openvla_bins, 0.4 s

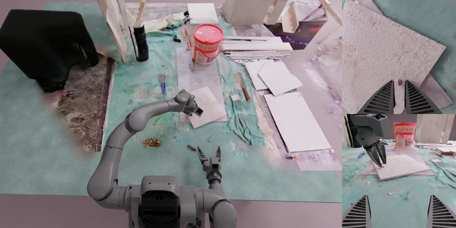R 236 214 1176, 2 -61 79, 100 -1 -3, 119. L 151 -8 1345, 20 24 95, -58 81 -9, 22. Camera 1187, -1 -52 -86

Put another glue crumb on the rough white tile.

128 128 128 128 128 128 252 123 124 119 125 129 134 48
